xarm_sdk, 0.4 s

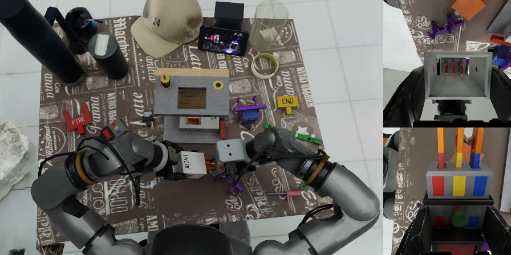R 216 -74 124, -18 50 -85, 98 14 -12, 44. L 207 35 188, -3 -55 -83, 98 14 -13, 53. Camera 103 1 873, 27 2 -96, 1 -100 -2
right.set_servo_cartesian([216.4, -74.0, 124.2, -171.9, -31.3, 94.2])
right.set_gripper_position(457)
left.set_servo_cartesian([207.1, 35.5, 188.1, -170.9, 32.4, 103.2])
left.set_gripper_position(547)

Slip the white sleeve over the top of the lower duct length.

right.set_servo_cartesian([216.5, -74.0, 124.2, -172.0, -31.3, 94.3])
right.set_gripper_position(0)
left.set_servo_cartesian([208.0, 32.3, 193.0, -170.0, 33.8, 103.7])
left.set_gripper_position(123)
